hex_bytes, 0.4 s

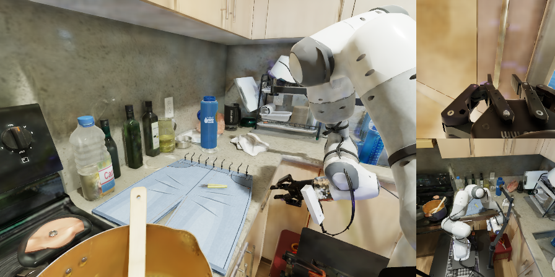R 291 505 723, -72 46 52, -43 -88 19, 40. Camera 432, 0 34 94, 100 -1 0

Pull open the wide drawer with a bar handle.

8038228D77FC800802891
